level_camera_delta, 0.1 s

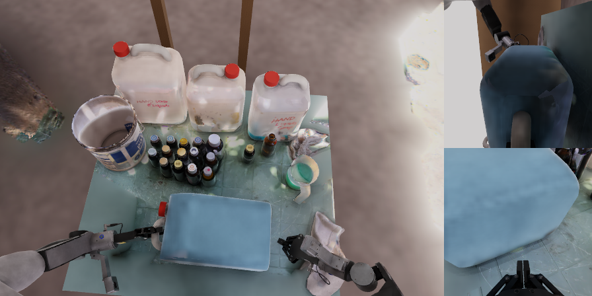R 190 1028 129, -74 52 42, 49 0 87, 0. L -195 986 155, 98 -3 17, 3 100 1, 24. Camera 1109, 0 91 41, 100 0 0

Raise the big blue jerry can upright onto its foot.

R495504502501499500500 L503504499500500501476
